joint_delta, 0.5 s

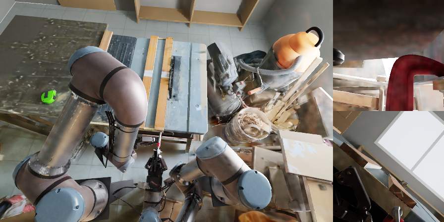R joints 35 -255 129 125 45 321, 176 5 -18, 99 -17 0, -13 -75 65, 10. L joints 47 -31 146 -115 -226 -90, 245 0 -68, 3 -100 -1, 2 -1 100, 27. Camera 74 4 751, 39 -8 -92, -8 -100 5

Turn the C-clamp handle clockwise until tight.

R508503495503507502551 L500500504494493504519
